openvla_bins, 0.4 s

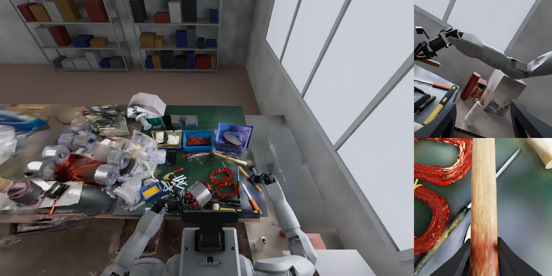R 333 321 1378, -43 17 89, 81 -37 46, 26. L -79 399 1066, 99 -13 -4, 0 31 -95, 56. Camera 1332, 1 -67 -74

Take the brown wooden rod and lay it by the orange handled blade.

150 142 174 124 146 120 0 128 128 128 128 128 128 159
